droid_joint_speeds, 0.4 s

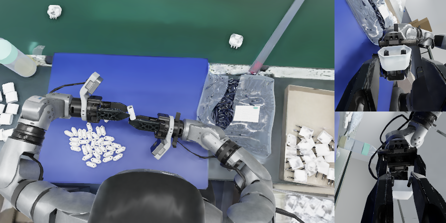R joints -34 -22 51 13 -91 -20 -45, 211 92 122, 7 97 22, -44 -16 88, 21. L joints -32 68 -23 7 -73 56 -68, 231 109 141, 0 -98 -18, -50 -16 85, 46. Camera 105 -4 725, 22 1 -97, 6 -100 0

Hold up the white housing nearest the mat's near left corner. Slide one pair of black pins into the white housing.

[-0.02, -0.23, -0.16, 0.00, 1.64, -0.91, 1.17, 0.87, -0.27, 0.26, -0.32, 0.18, 0.79, -0.33, -0.58, 0.42]
